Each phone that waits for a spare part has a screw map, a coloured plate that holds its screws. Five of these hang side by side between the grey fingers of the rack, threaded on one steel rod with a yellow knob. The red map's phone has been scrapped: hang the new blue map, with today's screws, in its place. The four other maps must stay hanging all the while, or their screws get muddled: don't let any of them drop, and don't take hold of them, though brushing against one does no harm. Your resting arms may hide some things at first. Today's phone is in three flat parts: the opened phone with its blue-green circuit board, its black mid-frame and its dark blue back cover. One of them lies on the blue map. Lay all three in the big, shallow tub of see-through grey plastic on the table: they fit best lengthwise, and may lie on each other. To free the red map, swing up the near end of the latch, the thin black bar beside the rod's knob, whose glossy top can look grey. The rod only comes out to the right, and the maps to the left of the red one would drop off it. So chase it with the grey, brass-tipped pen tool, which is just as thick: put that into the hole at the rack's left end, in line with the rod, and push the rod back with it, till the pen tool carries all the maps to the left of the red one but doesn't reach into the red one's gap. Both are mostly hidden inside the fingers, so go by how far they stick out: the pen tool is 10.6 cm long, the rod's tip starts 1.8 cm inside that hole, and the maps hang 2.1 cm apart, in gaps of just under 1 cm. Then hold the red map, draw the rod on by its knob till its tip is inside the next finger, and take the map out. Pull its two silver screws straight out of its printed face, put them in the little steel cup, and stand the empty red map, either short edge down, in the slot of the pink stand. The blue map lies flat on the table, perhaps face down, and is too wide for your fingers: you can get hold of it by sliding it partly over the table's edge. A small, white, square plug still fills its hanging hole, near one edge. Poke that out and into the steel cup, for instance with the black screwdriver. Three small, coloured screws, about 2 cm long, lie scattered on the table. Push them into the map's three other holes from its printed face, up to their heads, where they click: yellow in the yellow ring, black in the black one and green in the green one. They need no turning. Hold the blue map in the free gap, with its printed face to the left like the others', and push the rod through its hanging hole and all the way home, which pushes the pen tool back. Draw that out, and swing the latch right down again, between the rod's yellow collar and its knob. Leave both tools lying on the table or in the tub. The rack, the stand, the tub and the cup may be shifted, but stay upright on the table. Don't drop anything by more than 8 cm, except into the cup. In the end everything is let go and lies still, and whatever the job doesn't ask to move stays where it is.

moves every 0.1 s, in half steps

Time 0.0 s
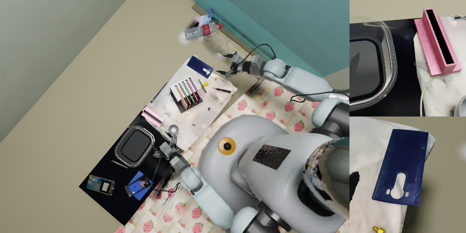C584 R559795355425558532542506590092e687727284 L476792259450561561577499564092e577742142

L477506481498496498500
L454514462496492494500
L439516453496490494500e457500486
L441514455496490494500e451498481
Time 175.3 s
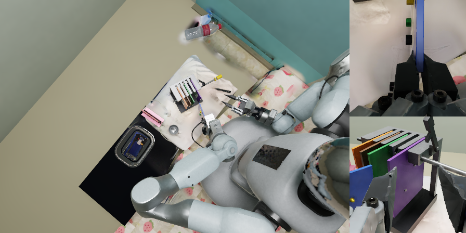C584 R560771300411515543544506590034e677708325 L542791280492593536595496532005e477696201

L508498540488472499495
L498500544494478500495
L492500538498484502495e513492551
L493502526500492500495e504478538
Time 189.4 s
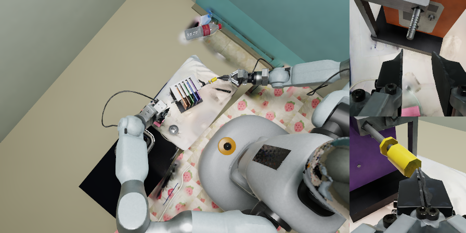C584 R556785331405529508510506599000e688698319 L493779295545582535565497424022e471665194

Re507510486 L466512496502514502500
L478510493502522500500
L474512495500520500500
L478508499500510500500
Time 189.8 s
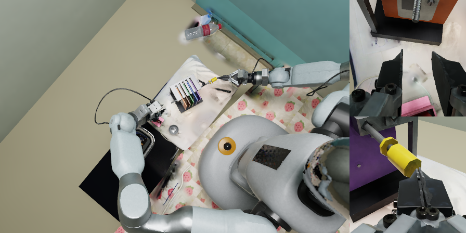C584 R556785331405529508510506599000e689699318 L489781293549582530554498416022e472668199

L486510501502508500500
L494514500502510500500
Re505510486 L496516502500510500500
Re507510484 L494514502500510500500
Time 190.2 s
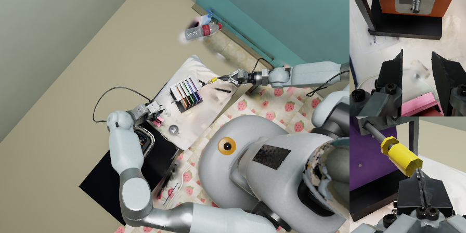C584 R556785331405529508510506599000e689700317 L488784293551582526548498412022e472670203

L494512502502510500500
L496508502
L498504502
hold
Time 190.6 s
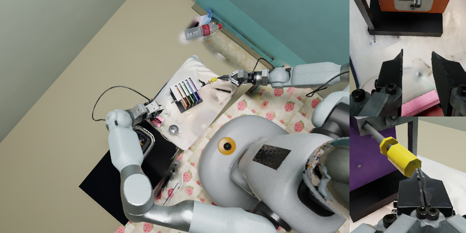C584 R556785331405529508510506599000e690700316 L487785293552581525545499411022e473672205

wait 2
R498502498
R494502496500500502500
R492498496
R494498496
R492496494
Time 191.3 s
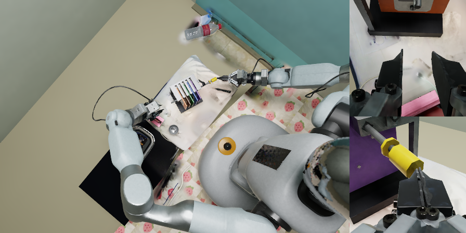C584 R555785330404528509511506599000e690702315 L487785293552581525545499411022e473672205

R490494493e503508490
R487492491e503512486
R485492491
R487494491
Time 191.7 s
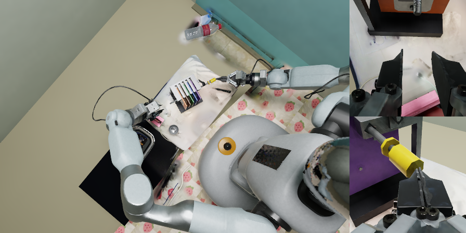C584 R554785329405529509511506599000e690704313 L487785293552581525545499411022e473672205

R485494491
R483494491
R485494491
R485496491
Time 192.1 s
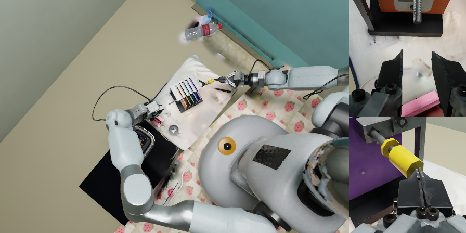C584 R552785328405528509511506599000e690705312 L487785293552581525545499411022e473672205

R483496489
R485496491
R487496491
R485496489
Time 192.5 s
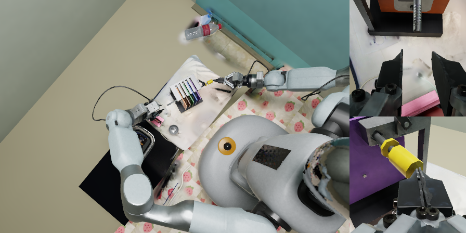C584 R550785327404528509511505599000e689707312 L487785293552581525545499411022e473672205

R487496491
R485494491
R483496489
R485494489
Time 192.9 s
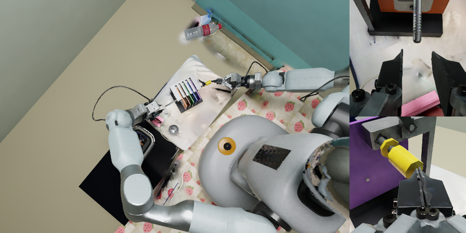C584 R548785326405528509511506599000e688709311 L487785293552581525545499411022e473672205

R487496491
R485496489
R487496491
R487496491
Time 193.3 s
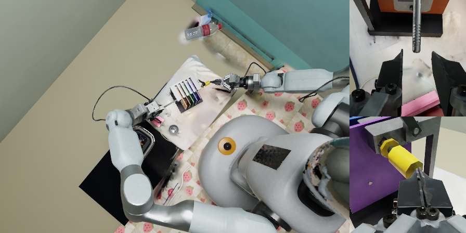C584 R546785325405528509511506599000e688710311 L487785293552581525545499411022e473672205

R485496489
R487496489
R487496489
R485496489
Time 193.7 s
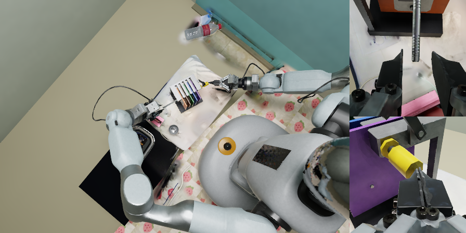C584 R544785324405528509511505599000e687711310 L487785293552581525545499411022e473672205

R487496491
R491494490
R500500500500500500500
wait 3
R504500502
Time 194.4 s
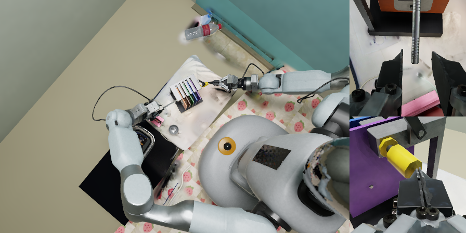C584 R544785324405529509511505599000e687712310 L487785293552581525545499411022e473672205

R510500505
R514500507
R517502511
R517502511
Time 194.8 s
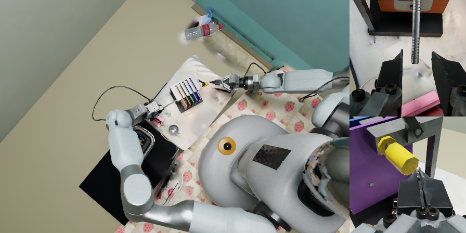C584 R546785325404528509511506599000e688710311 L487785293552581525545499411022e473672205

R513502511
R506502508
R504504504
R502504504
R502502504
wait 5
R492474500 L510518507
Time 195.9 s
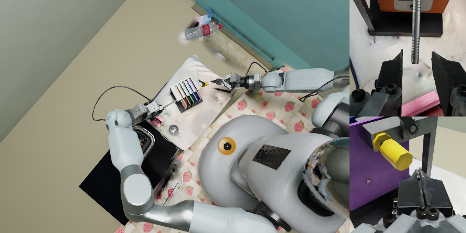C584 R547785326405529509511506599000e688708312 L487785294552581525545499411022e473673206

R482444499 L523536513
R474426493 L531544514
R463432488 L516528505
R453438487 L502510500
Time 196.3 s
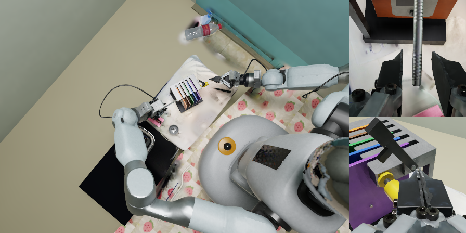C584 R542773326405530510512506599000e688704315 L492791296553581525545499411022e474676209

R461452490 L494502498
R463468486 L496502498
R461486478 L496502496
R478498465 L496502496500500502477
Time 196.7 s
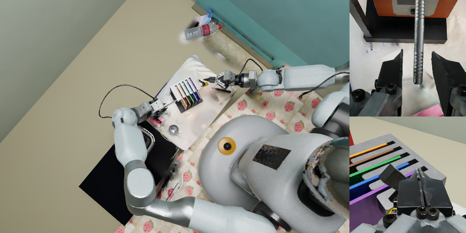C584 R535768323405529510511505599000e687707314 L492791296553581526545499411019e474676209

R504512460 L498502498500500502477
R518530461 L498500498500500500484
R518534461 L496500498500500500493
R513526477 L496500498500500500493
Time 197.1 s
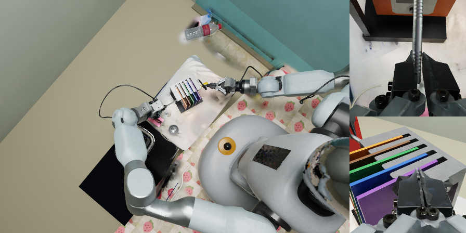C584 R537772317404528509511505599000e687710312 L492792296552581525545499411007e474676209

R511526483 L498500500500498502493
R507524488
R509530485
R507524488 L496500500
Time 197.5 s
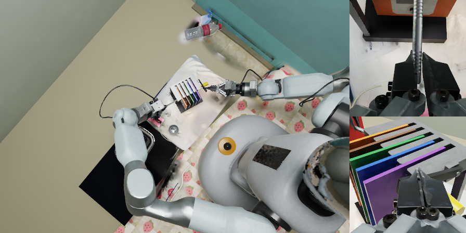C584 R538776314404528509511505599000e688711310 L492792296552581526545499411007e474676208

R505520490 L496500500
R504518492 L496500500
R504518494 L496500500
R502518496 L496500500
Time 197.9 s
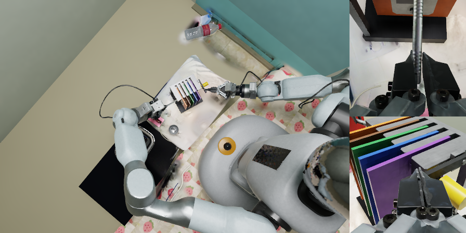C584 R539779313405528509511505599000e687713308 L492792296552581526545499411007e474676208

R502516496 L496500500
R502512496
R504512496e501508490
R504512498
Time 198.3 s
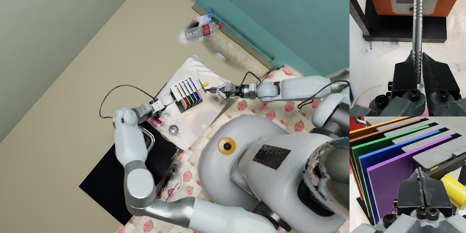C584 R539780313404527509511505599000e687714307 L492792296552582525545499411007e474676208

R504512498
R504512498
R504512498
R504512498
R504512498
R506510498
R506510498
R504510498
R504510498 L488502493
R506510498 L475506485
